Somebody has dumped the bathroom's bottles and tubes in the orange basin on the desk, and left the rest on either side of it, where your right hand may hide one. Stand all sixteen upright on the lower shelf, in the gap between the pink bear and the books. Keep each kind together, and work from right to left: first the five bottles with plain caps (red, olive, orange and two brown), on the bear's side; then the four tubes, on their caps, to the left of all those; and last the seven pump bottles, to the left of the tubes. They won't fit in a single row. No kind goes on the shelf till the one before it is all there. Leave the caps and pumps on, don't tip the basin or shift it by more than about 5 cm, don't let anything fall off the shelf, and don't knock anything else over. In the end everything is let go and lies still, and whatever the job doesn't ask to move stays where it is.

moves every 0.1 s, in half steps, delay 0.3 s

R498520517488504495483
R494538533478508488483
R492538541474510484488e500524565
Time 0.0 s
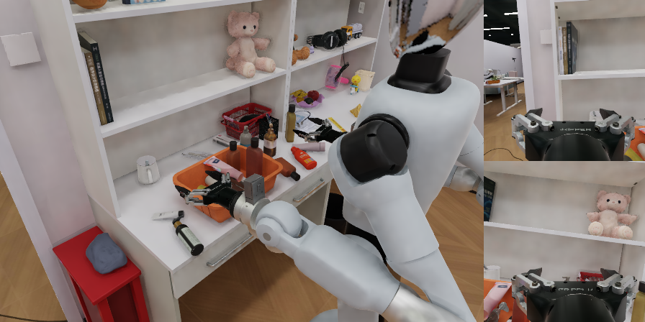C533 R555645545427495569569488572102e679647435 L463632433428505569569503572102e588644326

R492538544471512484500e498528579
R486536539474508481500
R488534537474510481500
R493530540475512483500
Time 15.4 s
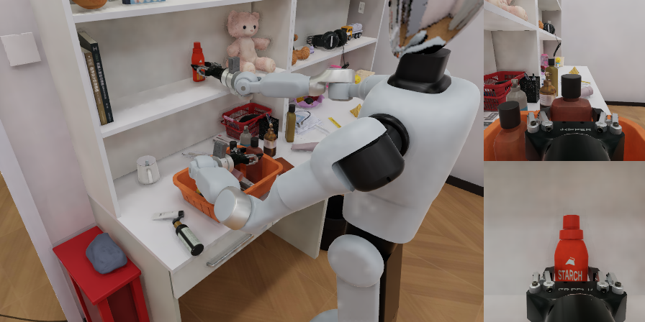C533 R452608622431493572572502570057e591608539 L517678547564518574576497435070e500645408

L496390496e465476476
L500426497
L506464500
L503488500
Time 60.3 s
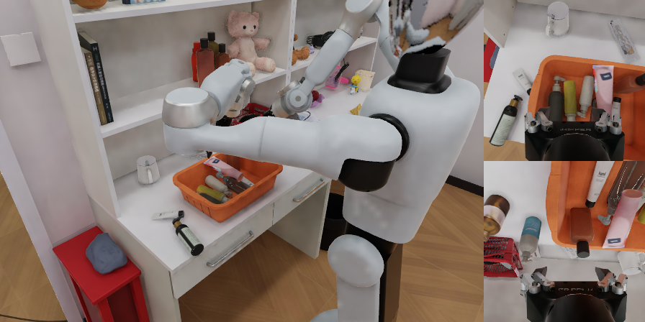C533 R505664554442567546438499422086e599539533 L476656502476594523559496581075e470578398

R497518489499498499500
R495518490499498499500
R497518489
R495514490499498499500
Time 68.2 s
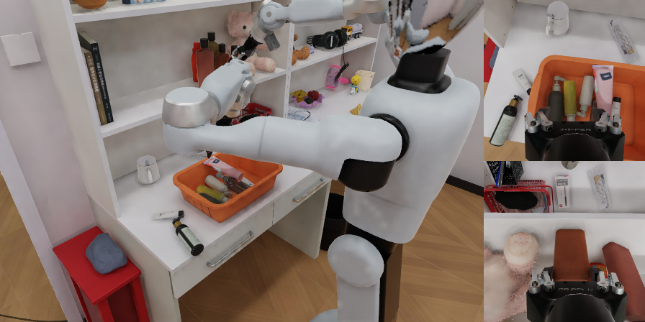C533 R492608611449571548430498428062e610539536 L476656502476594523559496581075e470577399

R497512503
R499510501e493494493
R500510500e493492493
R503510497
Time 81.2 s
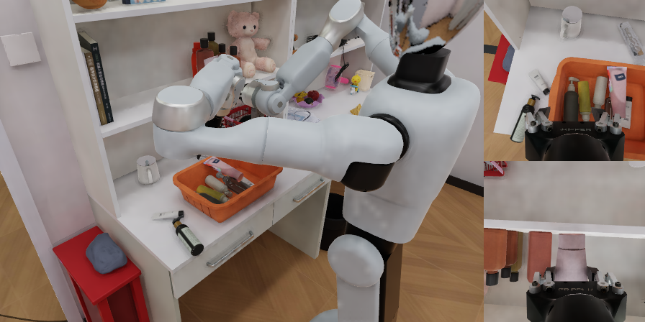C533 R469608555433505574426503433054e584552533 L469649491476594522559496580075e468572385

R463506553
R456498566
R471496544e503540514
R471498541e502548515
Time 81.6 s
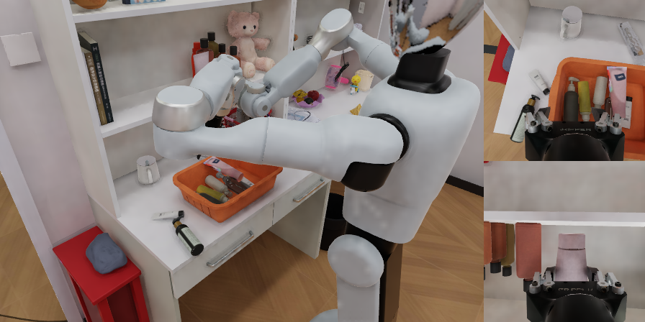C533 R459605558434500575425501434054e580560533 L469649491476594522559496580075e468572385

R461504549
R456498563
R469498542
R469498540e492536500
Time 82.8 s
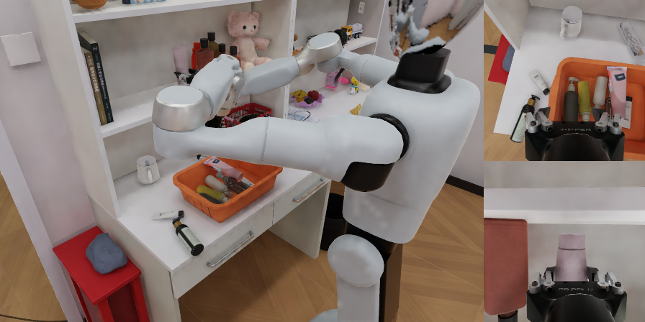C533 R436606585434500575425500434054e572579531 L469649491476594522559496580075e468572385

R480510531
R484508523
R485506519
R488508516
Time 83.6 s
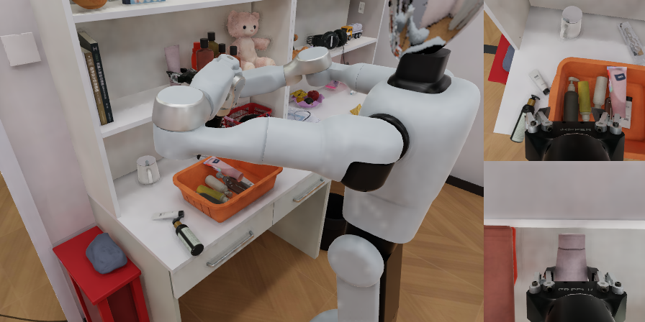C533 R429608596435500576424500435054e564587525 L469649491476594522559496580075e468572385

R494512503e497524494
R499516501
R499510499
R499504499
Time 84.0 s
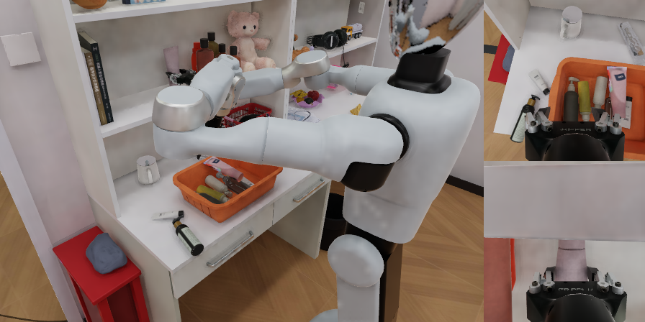C533 R428610597435500576424501435054e563589524 L469649491476594522559496580075e468572385

R499504499
R499504499
R499504499
R499504499
R500504497
R500504497
R500504497
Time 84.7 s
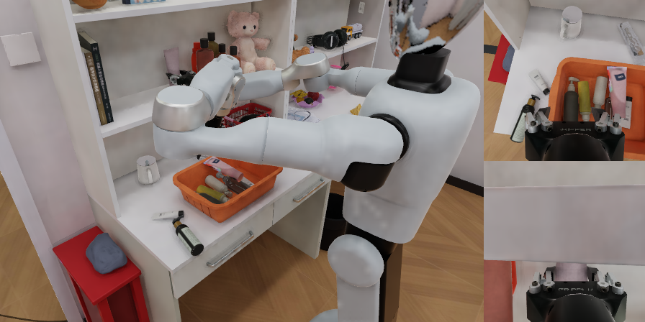C533 R428611597435499576424500435054e563591523 L469649491476594522559496580075e468572385

R499502499
hold
R500502500500500500517
R500502500500500500517
R500502500500500500515
R500494500501500499505
R500494500
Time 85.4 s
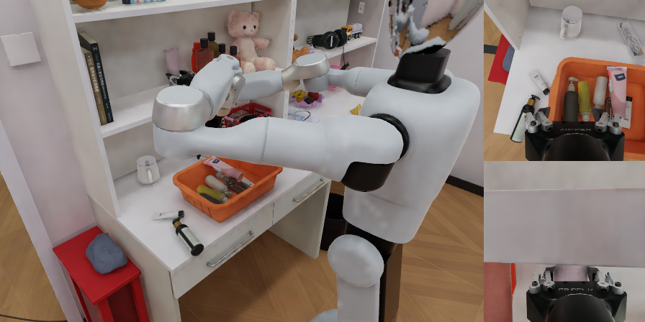C533 R428612597435500576424500435066e563591523 L469649491476594522559496580075e468572385

R500492500
R500496503
hold
R520496478
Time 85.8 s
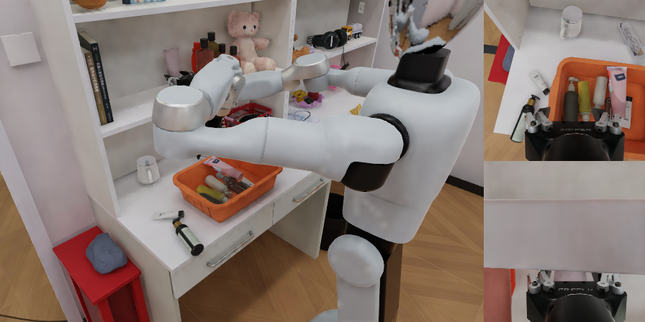C533 R428612597435500576424501435070e563591523 L469649491476594522559496580075e468572385

R537496453
R522498461
R521500457
R539496451
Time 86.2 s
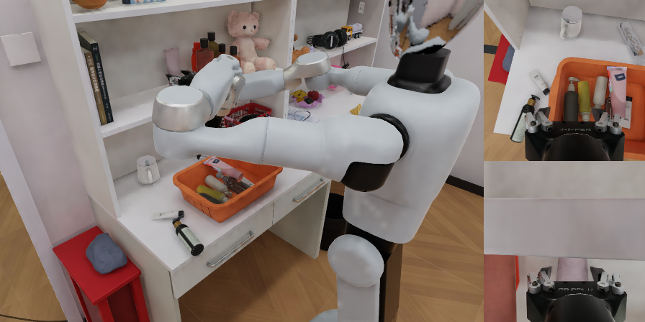C533 R432611594436500577423501436070e566589526 L469649491476594522559496580075e468572385

R545496441e546496536
R525498458e531504523
R526504459
R542502454
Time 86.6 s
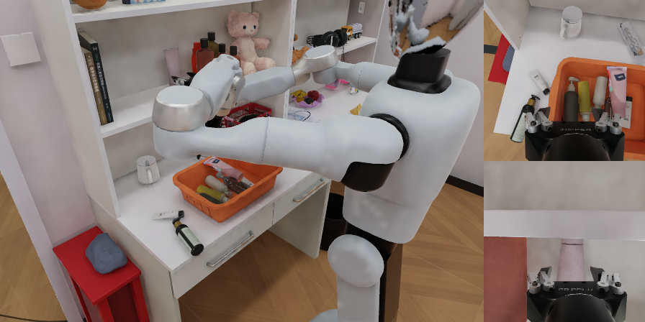C533 R439609585435499576424502435070e573587532 L469649491476594522559496580075e468572385

R545496441
R528498458
R528498458
R540496453
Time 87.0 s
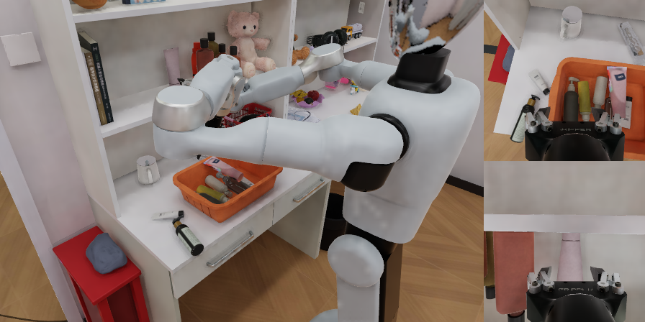C533 R446610576435500576424501435070e579586536 L469649491476594522559496580075e468572385

R544496440e526506516
R528498458e520512510
R532506462
R546506458496500499500
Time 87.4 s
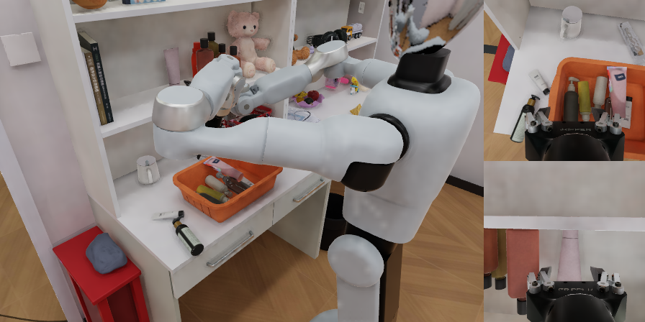C533 R453608567435499576424501435070e583585539 L469649491476594522559496580075e468572385

R551506444494498497500
R531502463
R532518477491496492472
R549534485484498485472
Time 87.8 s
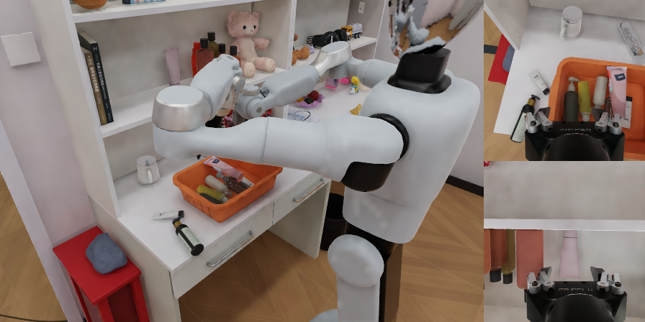C533 R462609558435502576424500435070e587585541 L469649491476594522559496580075e468572385

R557536482482500484480
R554538482481498482495
R555544488478498483500
R549536493481500485500
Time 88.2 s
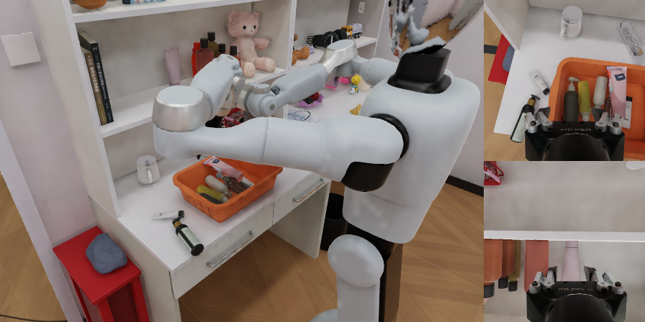C533 R470616554435514575425501434043e593584544 L469649491476594522559496580075e468572385

R546538494481500485500
R549544496481500482500
R544540499482500484500
R544540499481500485500
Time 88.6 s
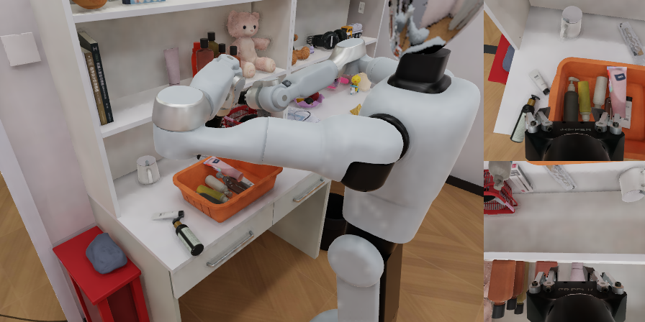C533 R481625552438534571425500434043e601584546 L469649491476594522559496580075e468572385

R550544499478500483500
R545540501482500484500e536482508
R543540501482500487500e533478506
R548546503479500484500
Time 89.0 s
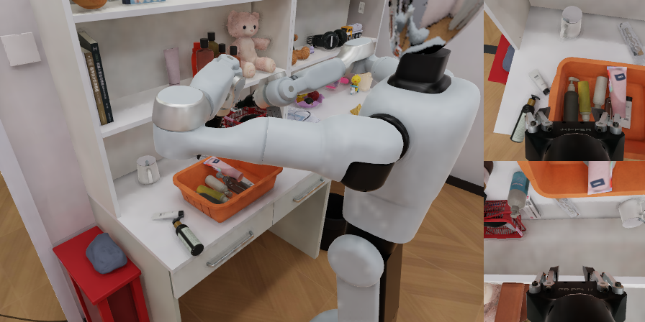C533 R491636552443552564425500434043e608583548 L469649491476594522559496580075e468572385

R546542506482500484500
R544540505482500484500
R550546502478500483500
R546542506481502485500e530486503
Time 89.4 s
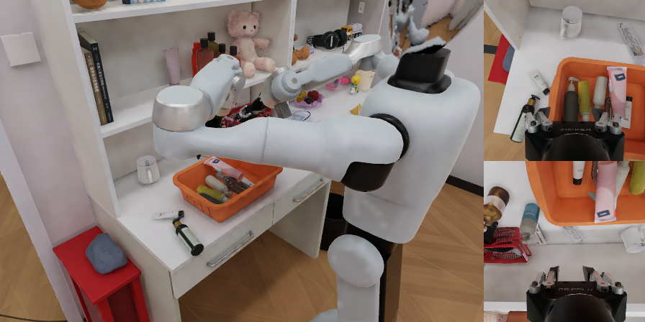C533 R500645551450566556425500434043e615581549 L469649491476594522559496580075e468572385

R544542508482502484500e527486500
R550546508481502482500
R547542511481502485500
R548546506481502485500
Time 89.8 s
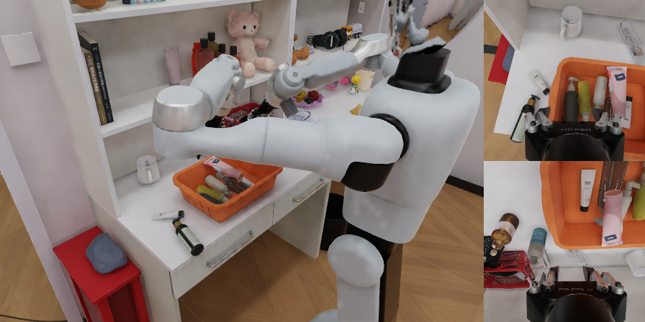C533 R509655550459579545426500433043e622581550 L469649491476594522559496580075e468572385

R553550505478502483500
R543542507484502485500
R536536508487502488500
R538538502482500487500
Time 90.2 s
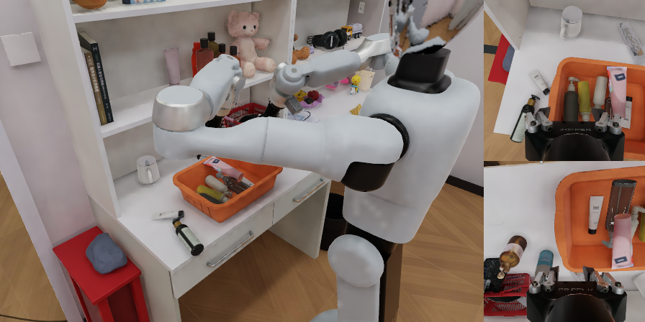C533 R520664550469589533425498433043e627581550 L469649491476594522559496580075e468572385

R536534505485502489500e511494499
R529526507490502491500e508492500
R516514504494500495500 L511516524501500496500
R505504507 L521530549504502493500
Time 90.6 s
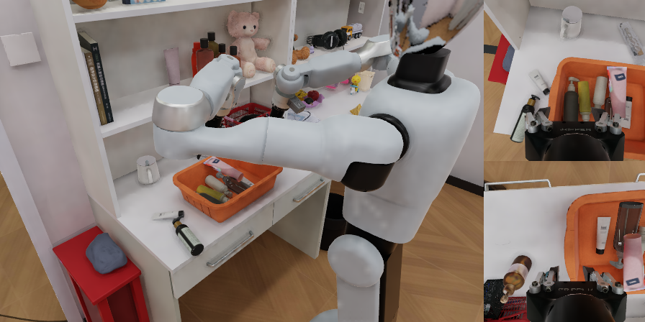C533 R527671551477595523425498434043e629581550 L469649491476594522559496580075e468573386

L522534550504502493500
L519532547502502491500
L524530554502502489500
L527532560502502489500
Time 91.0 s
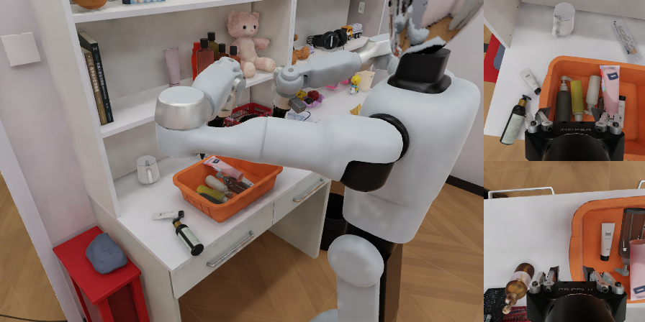C533 R528673551479596521425498434043e630581550 L473654498480595525560492579075e469575392

Re497488500 L515522540501500493500e506538535
Re497486500 L516522539500500492500e507544536
L523522546499500486500
L526522548499500486500
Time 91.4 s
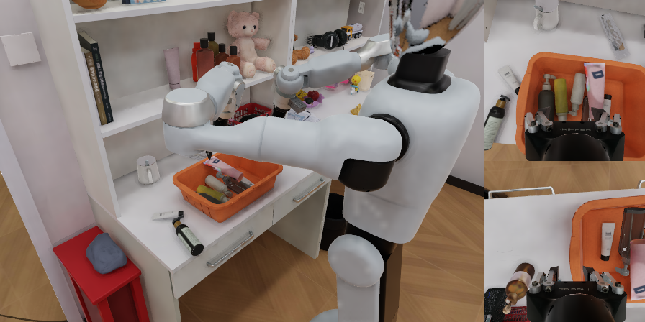C533 R529673551479596520425497434043e630580550 L478660508487596526561487578075e470579401

L508514529500498492500
L507512522500500494500e508534521
L511510524500500494500e509538519
L517512523500500492500
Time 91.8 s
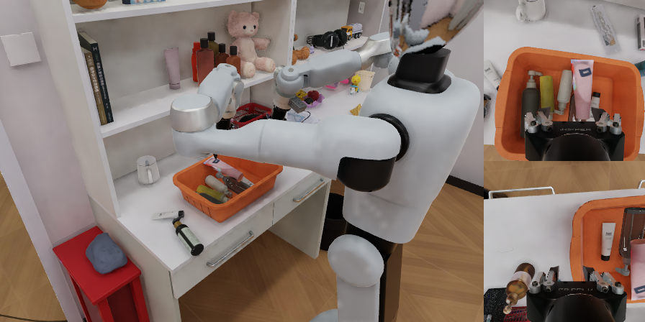C533 R529673552479596521425498434043e630579550 L482664516495597525560483578075e472585408

L508508518
L502506513
L506506511500500497500
L506506511500500494500e508524510
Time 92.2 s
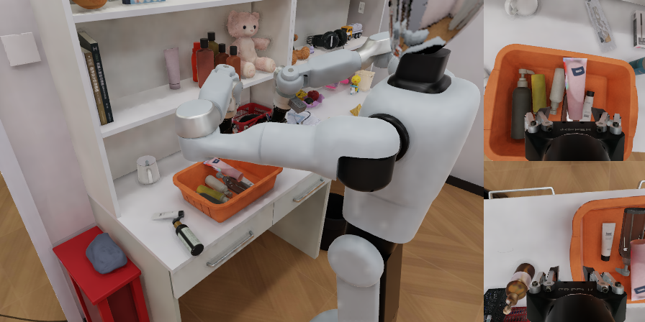C533 R529673552479596521425498434043e630579550 L485666520499597525560481578075e474590412

L506506511e508528510
L506506511
L505504510500500497500
Re497490500 L502502504
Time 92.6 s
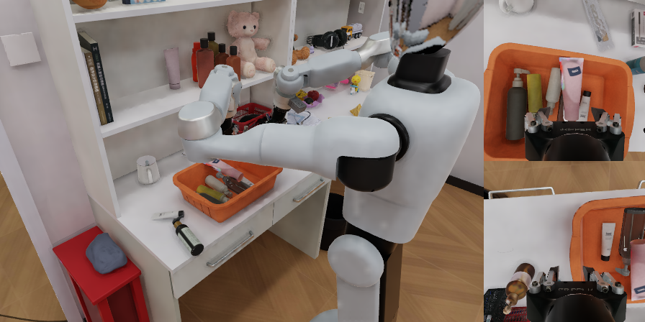C533 R529673552479596521425498434043e630579550 L486667523501597525559479578075e475592414

Re497490500
hold
hold
hold
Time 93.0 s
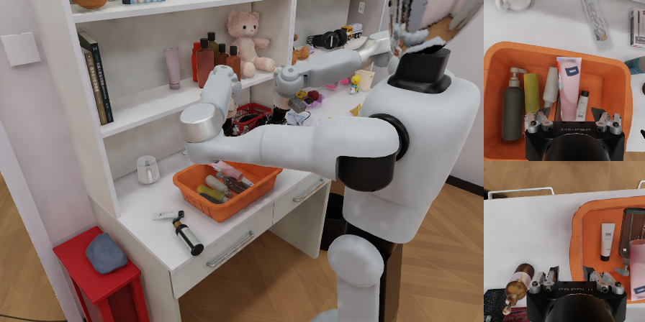C533 R529673552479596521425498434043e630578550 L487667524502597525559479578075e476594415

hold
L499530507
L499558513496500499500
L500562508493500499500
L498558511e516540518
L495562514e518546513
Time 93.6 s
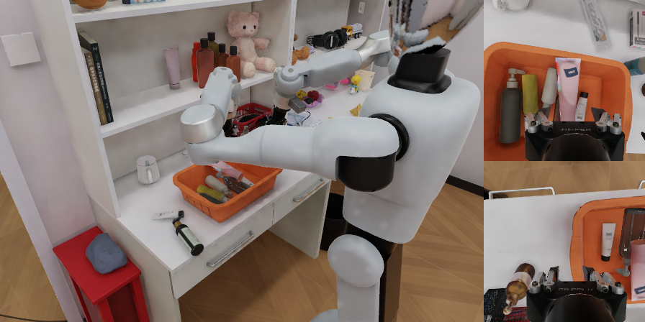C533 R529673552479596521425498434043e629578550 L487673525503597524559479578075e477596417

L503562511
L502548510
L498538509
L500534506
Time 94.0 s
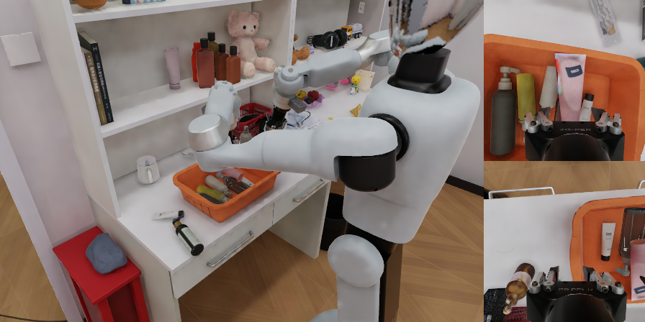C533 R529673552479596521425498434043e629578550 L487684528503597523559480578075e481603421

L499528504
L499526504
L500518503500500500460
L500508500500500500460e503512500
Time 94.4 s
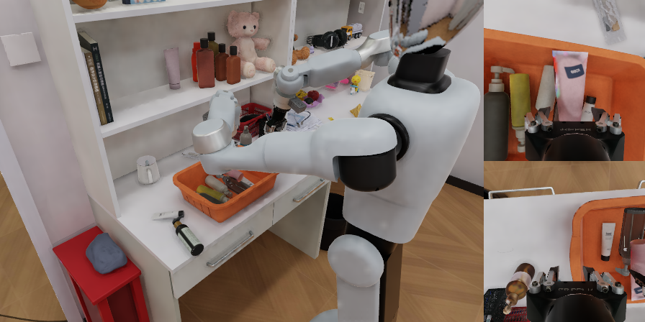C533 R529673552479596521425498434043e629578550 L487691530503597523559480578075e483606422

L499502499500500500460
L499500499500500500474
L499500499500500500474
L499500499500500500474
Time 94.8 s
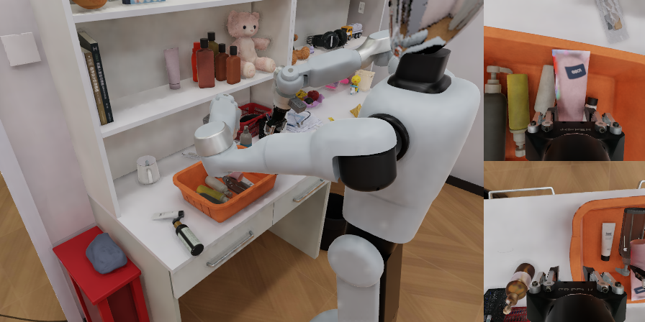C533 R529673552479596521425498434043e629578550 L487693530503597523559480578049e483608423

L499488499
L499478499
L500452500
L501436501
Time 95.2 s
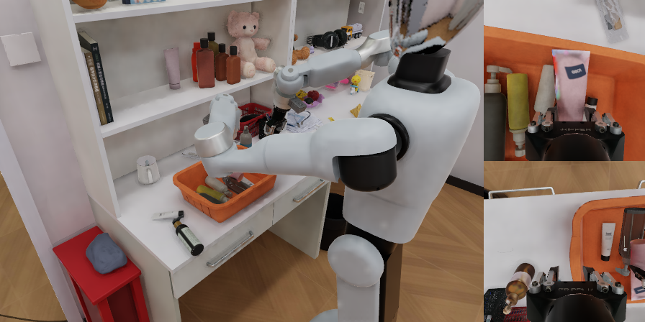C533 R529673552479596521425498434043e629578550 L487693529503597523559480579049e483607423

L499416501
L500408500
L500438503
L502478504
